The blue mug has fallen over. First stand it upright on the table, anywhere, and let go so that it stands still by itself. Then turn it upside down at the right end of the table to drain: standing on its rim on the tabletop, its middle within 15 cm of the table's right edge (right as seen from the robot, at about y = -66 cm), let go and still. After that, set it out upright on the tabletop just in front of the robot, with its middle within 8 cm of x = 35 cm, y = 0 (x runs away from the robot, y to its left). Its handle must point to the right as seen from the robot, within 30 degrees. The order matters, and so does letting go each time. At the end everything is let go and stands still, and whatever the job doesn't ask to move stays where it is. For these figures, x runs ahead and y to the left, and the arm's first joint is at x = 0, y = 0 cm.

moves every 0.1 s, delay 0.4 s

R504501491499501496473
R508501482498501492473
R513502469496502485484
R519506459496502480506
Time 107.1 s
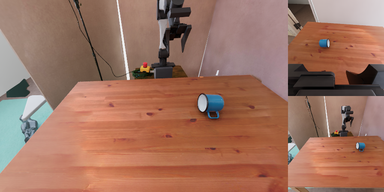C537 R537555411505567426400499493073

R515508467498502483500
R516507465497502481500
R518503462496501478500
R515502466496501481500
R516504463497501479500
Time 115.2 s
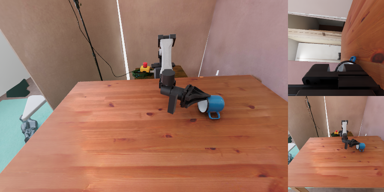C537 R566585353583502445495600496008

R500506503
R501506503
R501506503
R500506502
R500506502503499500492
R500506502503499500492
R500506502503499500492
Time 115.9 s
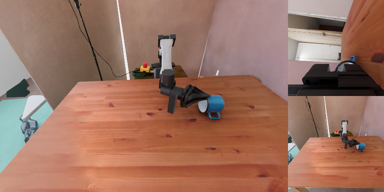C537 R566585353583501445495600494008

R500506502503500500492
R500506501503500500492
R500506501503500500492
R500506501503500500492
R502498500504500500492
R503491499505501500492
R510482494509504500492
R516473490512507501492
R525468486516511502492
R532463484517513504492
R535463486518515506492
R532463487518516508492
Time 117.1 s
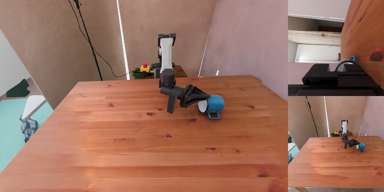C537 R567585352581506442494600502008

R525465490517518510492
R520466492516518512492
R516469499515518515492
R515470504515516516492
R512472512515515518492
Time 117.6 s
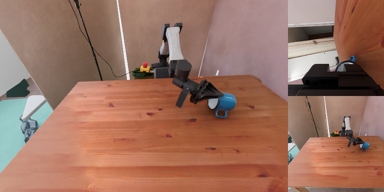C537 R580582349571530436488594531008

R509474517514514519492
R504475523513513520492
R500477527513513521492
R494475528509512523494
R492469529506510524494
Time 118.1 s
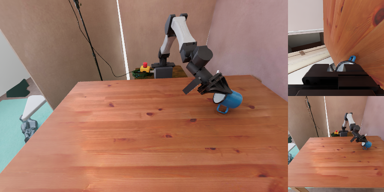C537 R587581353551558436476580554008

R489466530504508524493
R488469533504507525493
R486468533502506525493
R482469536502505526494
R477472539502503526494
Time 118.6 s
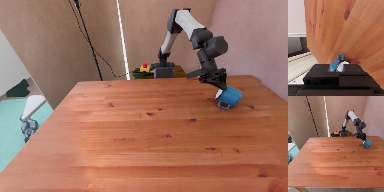C537 R587586368524584451460555574007

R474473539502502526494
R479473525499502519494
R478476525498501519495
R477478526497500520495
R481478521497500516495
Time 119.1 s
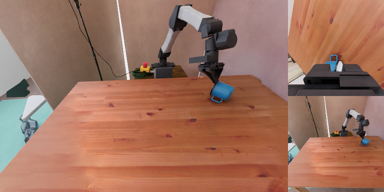C537 R582586386492592463446528580006

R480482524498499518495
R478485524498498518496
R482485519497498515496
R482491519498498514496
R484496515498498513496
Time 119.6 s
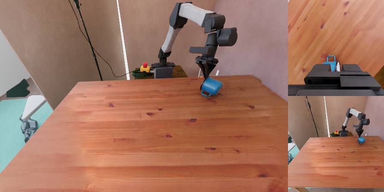C537 R576586395474590466441513580005

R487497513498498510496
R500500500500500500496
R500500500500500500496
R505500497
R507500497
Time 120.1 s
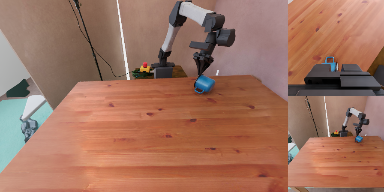C537 R570585401461585466438503578005

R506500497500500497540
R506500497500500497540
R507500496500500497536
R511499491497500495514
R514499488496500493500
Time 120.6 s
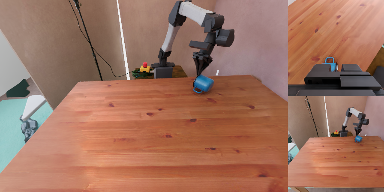C537 R569585403459584465437501578010

R514499488496500493500
R513499489496500493500
R513499490496500494500
R511499491497500494500
R509491491496500494500
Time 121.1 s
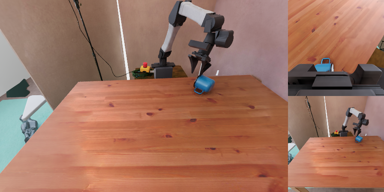C537 R567585404456584468437496578046

R505483493495499494500
R502474496494498492500
R498465498491496491500
R494461501488494486500
R490458504484493484500
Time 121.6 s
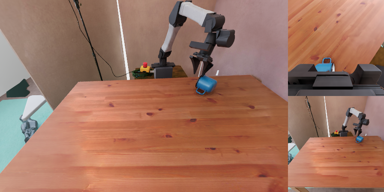C537 R571586403461586468437501578046

R486459505481493482500
R488462501479492480500
R491467500478491480500
R493468499478491479500
R494467499478491479500
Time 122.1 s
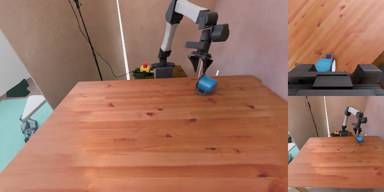C537 R571581406480590462434517573046

R494466499477491479500
R494467500477491480500
R495469501477491480500
R496473502477491480500
R497477502477491480500
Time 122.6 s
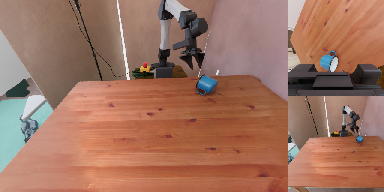C537 R568578409510585448437547563046

R497480502477491480500
R498481501477491480500
R498480501476492480500
R498478501476492480500
R498477501475492479500
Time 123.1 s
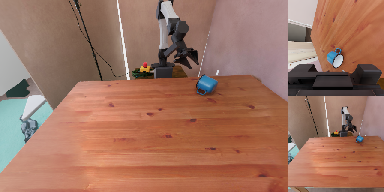C537 R567577412539568438450573547046

R497477500476493479500
R497484500478494480500
R497488501481495482500
R497484499484498488500
R496482497485499491500
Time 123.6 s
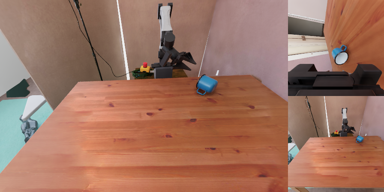C537 R566578414564538433472593525046

R496481496485501493500
R494490497488502494500
R494492498492503496500
R494491497492504496500
R494491496492504496500
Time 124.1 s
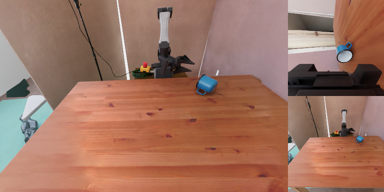C537 R567579416575518436487598512046

R494494496494505496500
R493493496496505497500
R493490495495505498500
R493490495495506498500
R494492494497506499500
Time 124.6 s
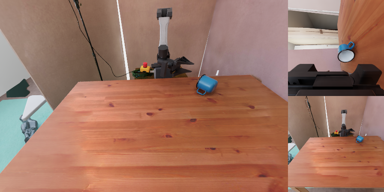C537 R567581417577511438492599508046

R494492494498507499500
R494491493498507500500
R494492493499507500500
R494493493499507500500
R495493494499506500500
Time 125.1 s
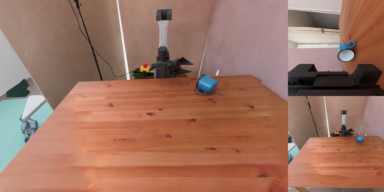C537 R567580418578508438494600504046

R496495494499505500500
R497497496
R499499498
hold
hold
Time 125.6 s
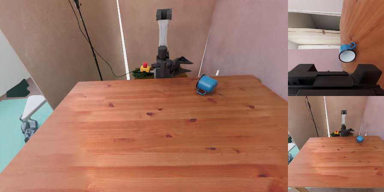C537 R566578417576507435494600504046

hold
hold
hold
hold
hold
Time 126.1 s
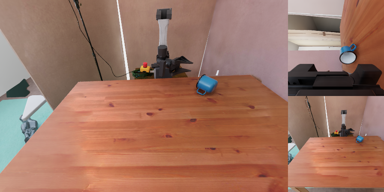C537 R565578416574507433494600504046

R509505496500501500500
R516509491500503501500
R526515483500507501500
R532520478501509501500
R521516480501509501500
R515509477499510501500
R513504474496510500500
R510504477497508500500
R512503479497505500500
